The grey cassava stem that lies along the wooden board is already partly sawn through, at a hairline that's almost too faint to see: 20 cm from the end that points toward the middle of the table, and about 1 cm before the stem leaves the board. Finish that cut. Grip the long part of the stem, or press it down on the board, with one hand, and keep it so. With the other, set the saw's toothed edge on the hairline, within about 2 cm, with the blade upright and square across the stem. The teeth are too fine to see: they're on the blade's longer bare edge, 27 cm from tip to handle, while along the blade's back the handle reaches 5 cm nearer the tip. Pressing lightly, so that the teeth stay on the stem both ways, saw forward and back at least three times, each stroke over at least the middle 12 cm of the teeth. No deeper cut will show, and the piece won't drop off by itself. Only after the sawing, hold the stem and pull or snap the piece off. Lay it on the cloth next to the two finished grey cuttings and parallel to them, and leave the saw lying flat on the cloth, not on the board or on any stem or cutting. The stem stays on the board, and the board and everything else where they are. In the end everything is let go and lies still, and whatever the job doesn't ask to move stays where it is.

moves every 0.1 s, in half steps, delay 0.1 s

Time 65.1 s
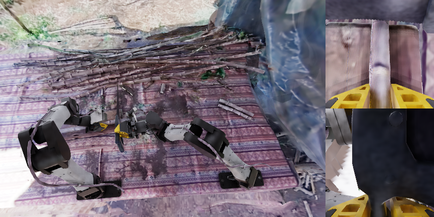C566 R450694303402500481504598481019 L432715321566574512520499402018

R571426485511498481490
R584424487520498474490
R588424488528496473490
R588426488533492476490
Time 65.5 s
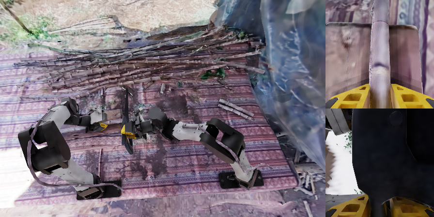C566 R462692301405525480529593476019 L432715321566574512520499402018

R586430487537490479490
R586444487537488477490
R586454487535488476490
R583460495537488477490
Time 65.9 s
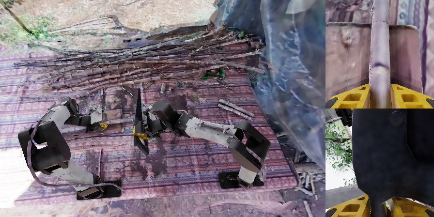C566 R477690298416548476553583482019 L432715321566574512520499402018

R578458502539490477490
R574458508541490477490
R569456511541488477490
R571464511539488477490
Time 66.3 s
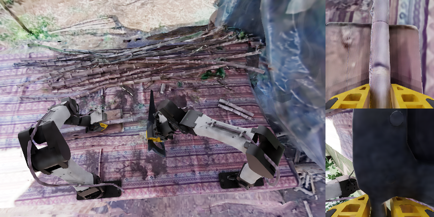C566 R492692295432569476573568490019 L432715321566574512520499402018

R571472513538488475490
R571482513536488472490
R569488513536488470490
R569496513534488468490
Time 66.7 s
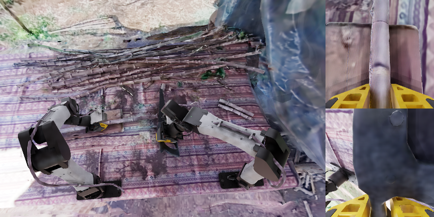C566 R505695294451585479587550498019 L432715321566574512520499402018

R569500513533488466490
R567506513533488466490
R565512513531488466490
R564522506529488463490
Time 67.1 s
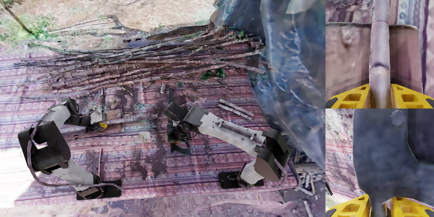C566 R515700294470594484595531503019 L432715321566574512520499402018

R568534501525488461490
R571548497521488462490
R573562494517490464490
R557546495512490473490
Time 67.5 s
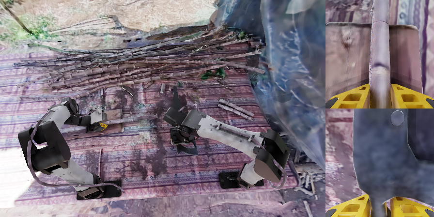C566 R524706294489599493599512508019 L432715321566574512520499402018

R547544496511490481490
R539544497510492489490
R541546493506492489490
R537532493505492491490
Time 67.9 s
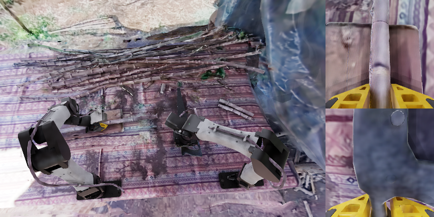C566 R529714293495600495599506509019 L432715321566574512520499402018

R529526496505492493490
R527526497505492495490
R525524497505492495490
R525524497503492494490
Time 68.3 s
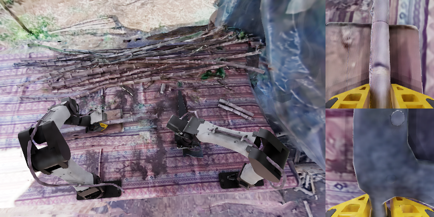C566 R530717293495600495599506509019 L432715321566574512520499402018

R525520497503492492490
R523522497503492492490
R521524497503492492490
R521522497503494492490
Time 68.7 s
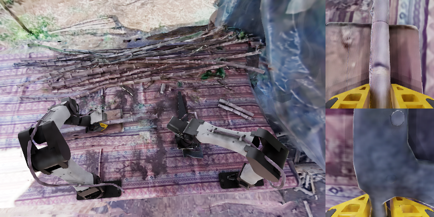C566 R530719293494600495599506510019 L432715321566574512520499402018

R523516497503494492490
R523510497503494494490
R520508499505494495490
R520508499505494495490
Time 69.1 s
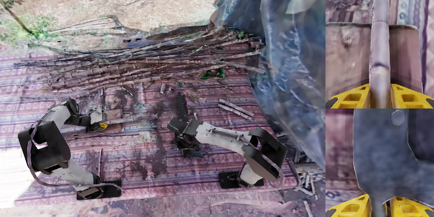C566 R530720292495600495599506510019 L432715321566574512520499402018

R520506499503494494490
R516502500503494496490
R508498501504496499490
R508498501
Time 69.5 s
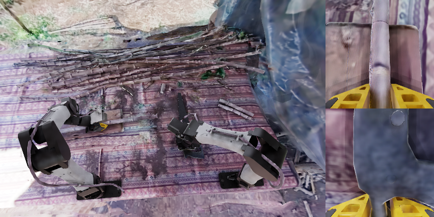C566 R532722292496600495599504512019 L432715321566574512520499402018

R508498501
R506498501
hold
hold
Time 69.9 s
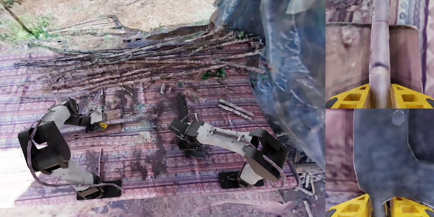C566 R533721292497600497599503513019 L432715321566574512520499402018

hold
hold
R498500500500500500526
R498500500500500500526
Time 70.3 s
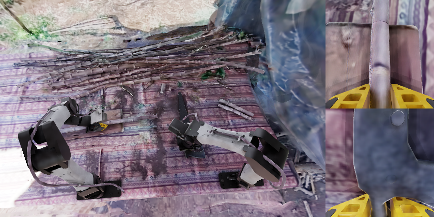C566 R533721292498600497599503513021 L432715321566574512520499402018

R498500500498500500519
hold
hold
R496500499
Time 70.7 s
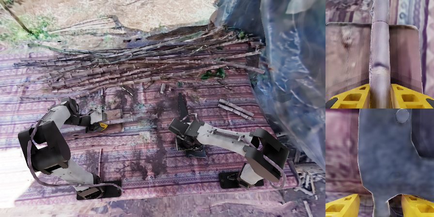C566 R533721292498600498599502513043 L432715321566574512520499402018

R496494497
R497490496
R495482495
R490474497
R486462502501500506500
R481450508503502508500
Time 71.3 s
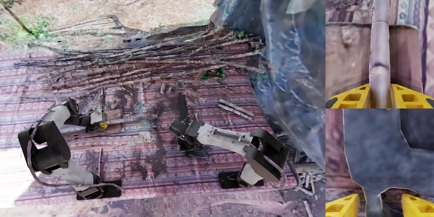C566 R535720291501600495599499513043 L432715321566574512520499402018

R470440514507490511500
R461436519511480510500
R450440526515466510500
R444442527519456509500
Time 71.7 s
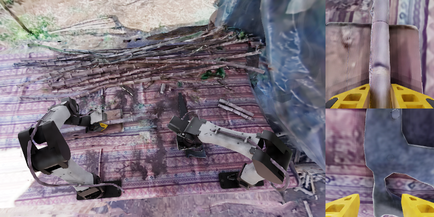C566 R533713293500600497598501518043 L432715321566574512520499402018

R442450529519450507500
R442460527520448503500
R442472529518446500500
R442480529518446498500
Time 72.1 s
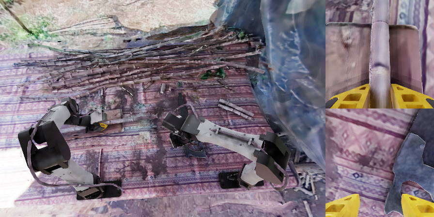C566 R523704297494600508590502543043 L432715321566574512520499402018

R441482531518446498500
R438484530518444498500
R436486530518444498500
R436490530518444498500
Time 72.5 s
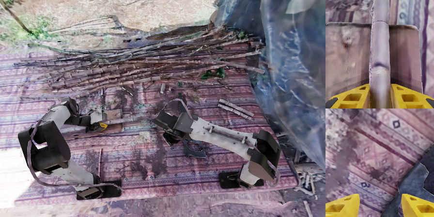C566 R515702302492599514576497565043 L432715321566574512520499402018

R434492530518444500500
R431494531520444501500
R429496531520444501500
R430498529518444498500
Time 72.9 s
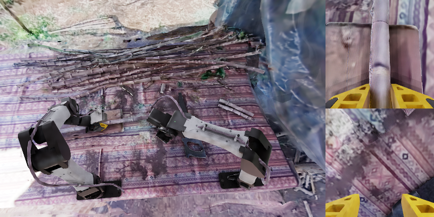C566 R507700306487597520559491581043 L432715321566574512520499402018

R430502529518444498500
R429504531520444501500
R429506531520444501500
R432508529518442498500
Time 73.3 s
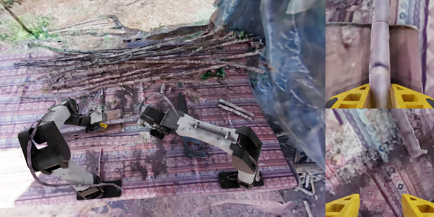C566 R498701311481595525536483592043 L432715321566574512520499402018

R431512531518442498500
R433516532518442498500
R435522534516444500500
R435524534516446500500
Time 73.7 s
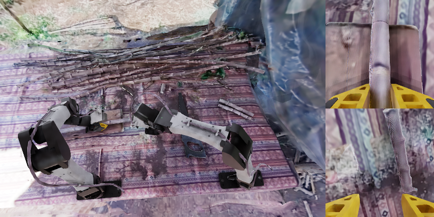C566 R488702316474592528509473596043 L432715321566574512520499402018

R436534538512454500500
R442538539506464501500
R453534534502476500500
R462534525500484502500
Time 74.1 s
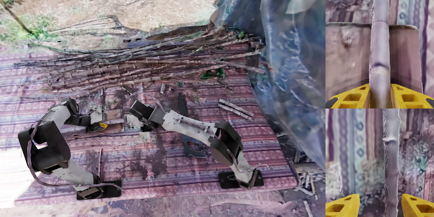C566 R480708323470591529487466593043 L432715321566574512520499402018

R467530518497490504500
R470530514497494506500
R474528513495496505500
R476526511495498505500
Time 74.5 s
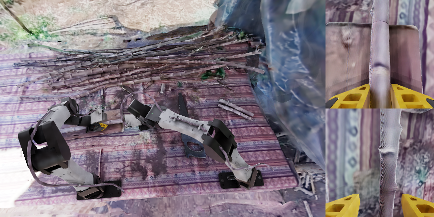C566 R477711325469591529484465592043 L432715321566574512520499402018

R479524509495498505500
R479524509495498505500
R479524509495498505500
R479524509495498505500
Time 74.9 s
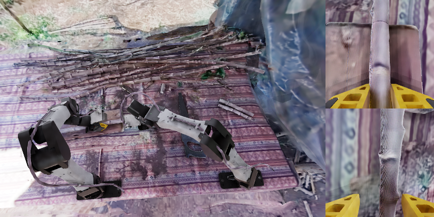C566 R476714326469591529484465592043 L432715321566574512520499402018

R481518508495498505500
R483514506495498505500
R485510504497498506500
R485508504497498506500
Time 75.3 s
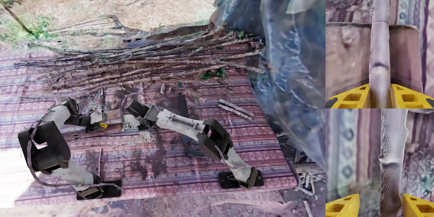C566 R475716326469591528484465592043 L432715321566574512520499402018

R487510504496498503500
R490510503
R492510503
R496508499
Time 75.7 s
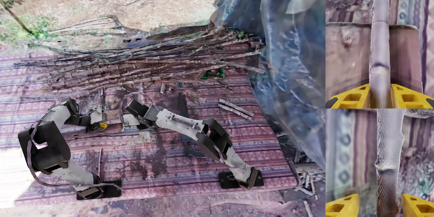C566 R474716327467590527484466593043 L432715321566574512520499402018

R496502499
R496498499
hold
hold
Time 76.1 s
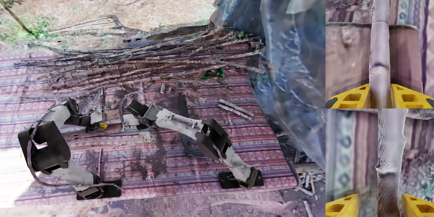C566 R473717327466590527484467593043 L432715321566574512520499402018

hold
hold
R499500504498496514460
R497496508496490530460
R508500499493490521482
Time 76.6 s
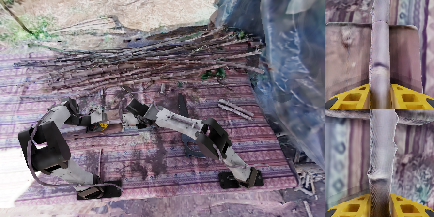C566 R471717329459587527484464592019 L432715321566574513520499402018

R511494491492494511483
R513484490494498499483
R515478490497500492490
R513468492500500484490
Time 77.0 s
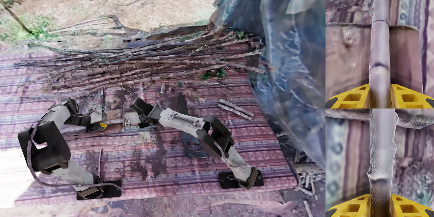C566 R472717329457587524483466593019 L433715320567574512520498402018

R511462495503500478490
R504460501507500477490 L492502503
R502458502509498477490 L492502503
R502454502508498483490 L492502503
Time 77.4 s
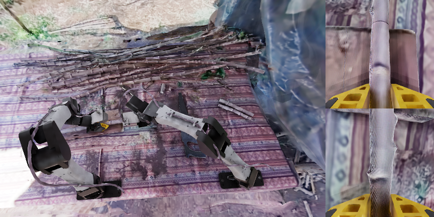C566 R473713328469592524479469593019 L434715320567573511520497402019

R502450502507498491490 L492502503
R514448504506498497490 L492502503
R526444505508500501490 L492502503
R522446505506498503490 L494502503
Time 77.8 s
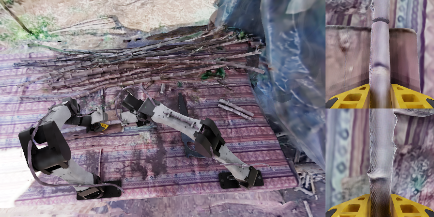C566 R475712328476594523476471593019 L432715321566574513520499402019

R514446502507500505490
R508450503507500505490
R508456499505500505490
R508458499505500505490
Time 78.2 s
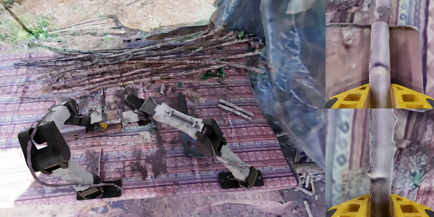C566 R476710329476594524476470592019 L432715321566574513520499402019

R508458499505500505490
R506462501505500505490
R502474502
R502492502
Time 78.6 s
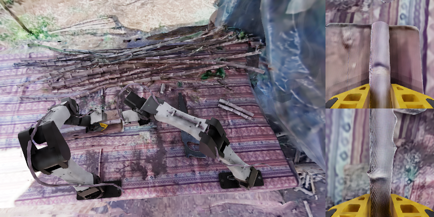C566 R477705328474593525476469592019 L432715321566574513520499402019

R502506502
R502508500
R502506500
R500504502
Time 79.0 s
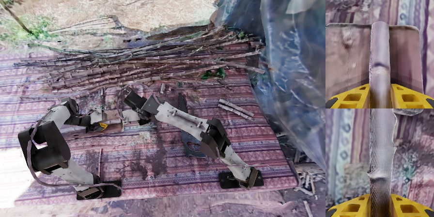C566 R477705328473593525476468592019 L432715321566574513520499402019

hold
hold
R512500500498504502490 L500498500500500500538
R527500497497508504490 L500498500500500500538
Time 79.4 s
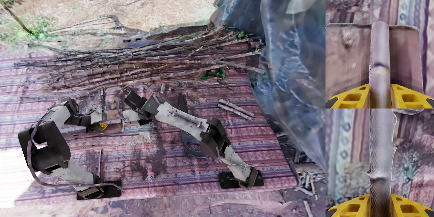C566 R477705328473593526477468592019 L432715320566574512520498402029

R553498493493514505490 L502498500500500498526
R570486491491520509490
R578478492488526513490
R576480492486526514490
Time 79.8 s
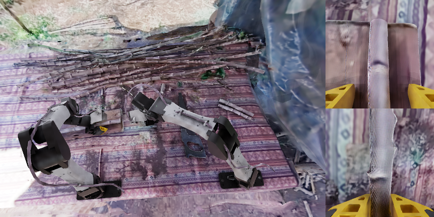C566 R487706328475593526483469593019 L432715320566575512520498402055

R574486488484526514490
R573494483484524514490
R573496483482524514490 L500494500
R573494485482526514490 L498490500
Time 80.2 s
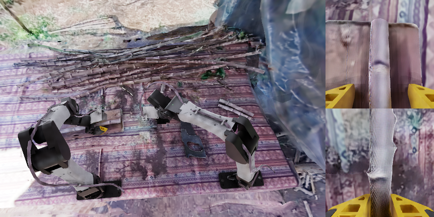C566 R501704328473593526497472596019 L432715320566575512520498402055

R572494489484526516490 L494482499
R572494489484524516490 L492476501
R572496489482524516490 L488466498
R570496489482524516490 L482460500
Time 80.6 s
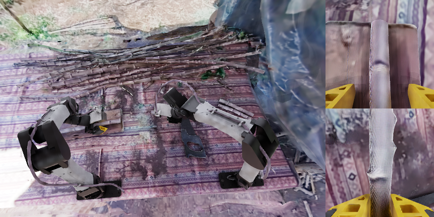C566 R517703328471593525514479597019 L431714320566575510519496402055

R568498491484524516490 L476446499
R566500489484522516490 L470434500508500501500
R566500491482522516490 L468424500510500501500
R566500491482522516490 L466418501512502502500
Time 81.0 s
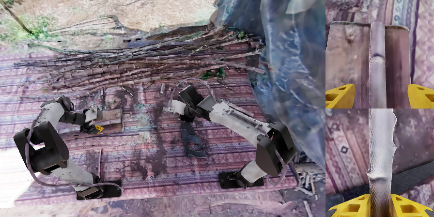C566 R530702329469592524528485595019 L427707319567574508520493402055

R566502491484522516490 L464414501514502502500
R566504489484520516490 L464412501516502504500
R566504491484518516490 L468422498516502504500
R566506493484514516490 L474428499516502504500
